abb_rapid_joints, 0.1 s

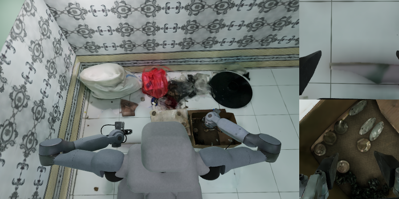R joints -20 17 -51 102 133 -3 53, 384 -425 169, 24 -18 -95, -63 -77 -1, 54. L joints 9 -13 74 -130 -104 6 -54, 316 259 231, 42 0 -91, 0 -100 0, 101. Camera -93 42 1557, 45 1 -89, -2 -100 -2
T_ROB_R: MoveAbsJ [-20.3,16.8,-50.6,102.4,132.6,-2.7,53.2], vmax, fine, tool0;
T_ROB_R: g_MoveTo 54.1;
T_ROB_L: MoveAbsJ [8.8,-13.4,73.6,-130.2,-103.9,6.3,-54.0], vmax, fine, tool0;
T_ROB_L: g_MoveTo 101.4;

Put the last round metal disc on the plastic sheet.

T_ROB_R: MoveAbsJ [-23.8,19.5,-52.8,94.2,130.2,-2.7,46.5], vmax, fine, tool0;
T_ROB_R: g_MoveTo 54.3;
T_ROB_L: g_MoveTo 101.2;
